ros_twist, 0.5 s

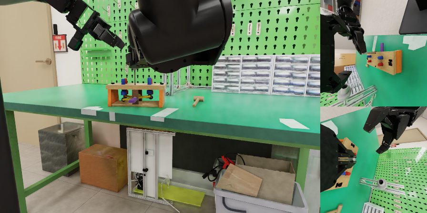R 464 14 169, 74 62 -26, 64 -77 1, 13. L 458 69 235, 25 -72 -64, 95 32 0, 108. Camera -280 -426 172, 90 40 -19, 41 -91 0

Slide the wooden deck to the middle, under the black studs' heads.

right_twist: {linear: {x: 0.002, y: 0.000, z: -0.021}, angular: {x: 0.00, y: 0.00, z: 0.00}}
right_gripper: {position: 0.000}
left_twist: {linear: {x: 0.000, y: 0.000, z: 0.000}, angular: {x: 0.00, y: 0.00, z: 0.00}}
left_gripper: {position: 0.108}
